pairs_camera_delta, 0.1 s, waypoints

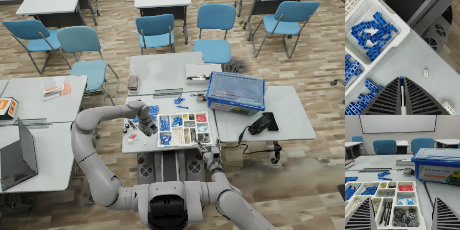R 219 158 1205, -6 -59 80, 100 -6 4, 119. L -163 137 1350, 3 53 85, -69 63 -37, 5. Camera 1271, -3 -53 -85

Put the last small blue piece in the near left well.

L: position x=+58 y=+7 z=-6 rotation rx=-0.4 ry=-5.2 rz=-8.6 grip=-2
